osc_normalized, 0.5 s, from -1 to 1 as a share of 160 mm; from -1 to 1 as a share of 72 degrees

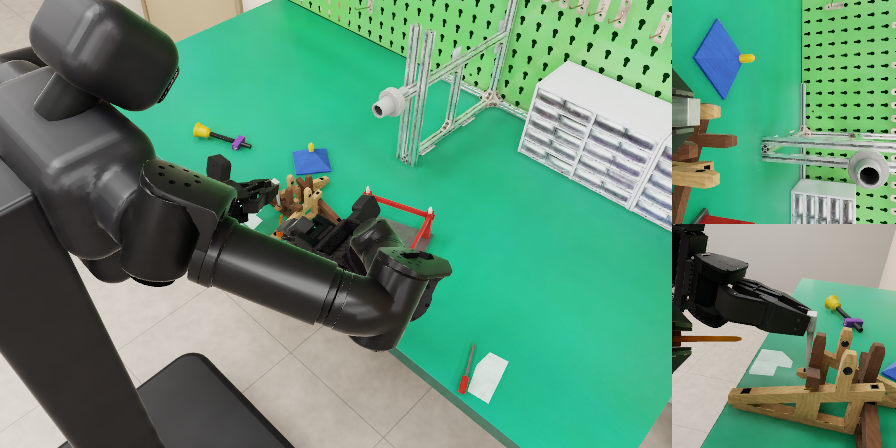R 335 -42 123, -3 91 -42, 17 -40 -90, 12. L 414 106 99, 98 1 -20, 1 -100 0, 20. Camera -202 -740 1057, 49 49 -72, 72 -70 1

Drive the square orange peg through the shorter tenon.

[0.000, 0.000, 0.000, 0.000, 0.000, 0.000, 1.00, 0.012, 0.001, -0.077, 0.000, 0.000, 0.000, 1.00]
